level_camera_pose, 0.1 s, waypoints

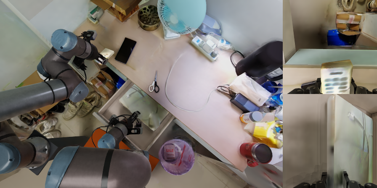R -27 962 95, 43 75 51, 49 -67 56, 29. L -211 784 389, 22 94 26, -76 0 65, 48. Camera 874, 0 97 23, 100 0 0
R493740274543575551549433556029 L447696347522594526424500565048

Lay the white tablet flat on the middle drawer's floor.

R493741273544574551548433556000 L447696347522594526424500565008
